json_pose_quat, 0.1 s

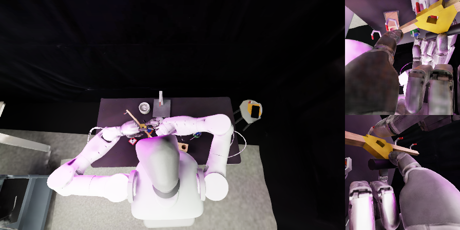R 390 147 209, -10 95 -30, -42 24 87, 13, tips -38 -85 192, -36 -109 195, -24 -81 96, -2 -80 90, 17 -88 80. L 328 161 219, 11 -50 -86, 54 -70 47, 28, tips -43 77 187, -41 119 192, -24 86 93, -4 87 86, 15 92 76. Camera 41 -14 1267, 36 -2 -93, -3 -100 2
{"right": {"position": [0.390, 0.147, 0.209], "rotation": [0.089, -0.205, 0.781, 0.583], "gripper": 0.013, "thumb": [-0.038, -0.085, 0.192], "index": [-0.036, -0.109, 0.195], "middle": [-0.024, -0.081, 0.096], "ring": [-0.002, -0.080, 0.090], "little": [0.017, -0.088, 0.080]}, "left": {"position": [0.328, 0.161, 0.219], "rotation": [0.264, 0.921, 0.286, -0.023], "gripper": 0.028, "thumb": [-0.043, 0.077, 0.187], "index": [-0.041, 0.119, 0.192], "middle": [-0.024, 0.086, 0.093], "ring": [-0.004, 0.087, 0.086], "little": [0.015, 0.092, 0.076]}}

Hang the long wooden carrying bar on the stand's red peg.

{"right": {"gripper": 0.000}, "left": {"position": [0.328, 0.163, 0.221], "rotation": [0.263, 0.920, 0.288, -0.023], "gripper": 0.031, "thumb": [-0.043, 0.078, 0.187], "index": [-0.041, 0.118, 0.192]}}
